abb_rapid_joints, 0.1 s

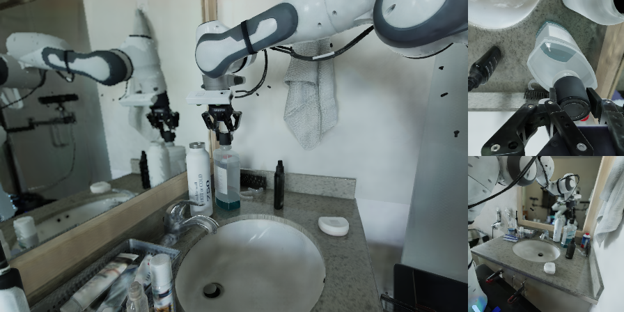R joints -11 32 1 -69 -15 106 71, 723 -180 252, 5 -24 -97, 98 20 0, 43. Camera 262 457 382, 54 -81 -24, -84 -55 -3
MoveAbsJ [-10.6,31.8,1.4,-69.1,-15.0,106.1,71.4], vmax, fine, tool0;
g_MoveTo 43.1;

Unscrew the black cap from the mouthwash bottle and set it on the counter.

MoveAbsJ [-11.9,31.1,2.8,-70.9,-15.1,108.0,64.7], vmax, fine, tool0;
g_MoveTo 2.9;
